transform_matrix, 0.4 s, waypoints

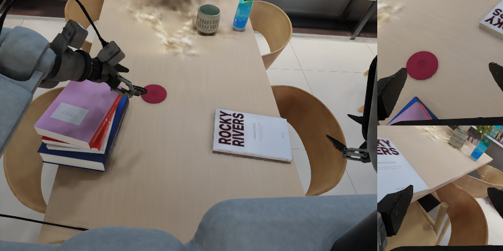R 391 -312 136, 85 45 -26, 52 -72 45, 85. L 523 244 162, 43 -62 -66, -83 -56 -1, 90. Camera -25 193 693, 59 -12 -79, -7 -99 10
right matrix: -0.015 0.523 0.852 0.391 0.526 -0.721 0.452 -0.312 0.850 0.455 -0.264 0.136; gripper: 0.085
left matrix: 0.361 -0.828 0.429 0.523 -0.548 -0.561 -0.621 0.244 0.754 -0.011 -0.656 0.162; gripper: 0.090

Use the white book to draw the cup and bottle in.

right matrix: -0.239 0.591 0.770 0.368 0.729 -0.416 0.545 -0.302 0.642 0.691 -0.331 0.116; gripper: 0.070
left matrix: 0.172 -0.974 0.149 0.509 -0.799 -0.226 -0.557 0.137 0.576 -0.023 -0.817 0.121; gripper: 0.084
